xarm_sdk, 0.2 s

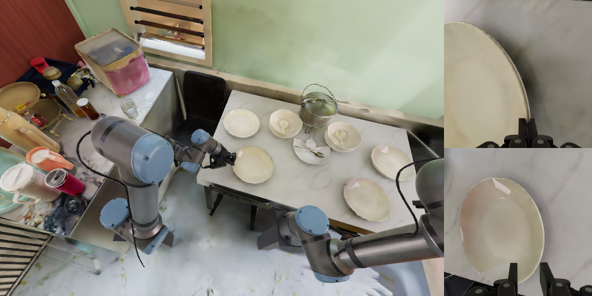R 99 -921 149, 22 48 -85, -29 -80 -53, 25. L 330 -84 40, 0 -54 -84, 1 84 -54, 4. Camera -174 -13 1019, 52 -1 -85, 3 -100 3
right.set_servo_cartesian([99.2, -921.5, 149.3, -148.1, -1.9, -20.9])
right.set_gripper_position(245)
left.set_servo_cartesian([330.4, -84.0, 40.1, -147.4, 0.2, 179.7])
left.set_gripper_position(34)

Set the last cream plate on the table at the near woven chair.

right.set_servo_cartesian([99.4, -921.4, 149.2, -147.9, -1.9, -20.9])
right.set_gripper_position(247)
left.set_gripper_position(251)
